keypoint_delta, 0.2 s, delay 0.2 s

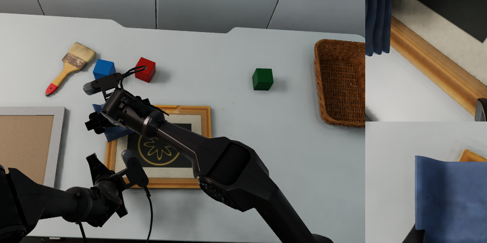R -130 782 369, -16 93 33, 90 0 44, 87. L -141 816 207, -11 88 46, 48 45 -75, 0. Camera 852, 5 91 42, 100 -6 0

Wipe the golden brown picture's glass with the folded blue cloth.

R499519501536501519462501482 L500512500502500500501500500
